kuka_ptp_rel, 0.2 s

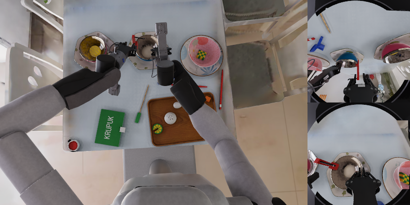R joints 34 1 -37 -71 57 44 -53, 598 -26 65, 67 1 -75, -1 -100 -2, 5. L joints -94 36 119 -89 62 -15 -30, 584 105 137, 65 -23 -73, 33 94 0, 27. Camera 201 25 1012, 15 -1 -99, -6 -100 0

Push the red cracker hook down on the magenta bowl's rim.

R: GRIP(0.0)
L: PTP_REL {A1 0.99, A2 -2.37, A3 -0.42, A4 2.03, A5 -1.91, A6 0.58, A7 -2.28}
L: GRIP(25.5)
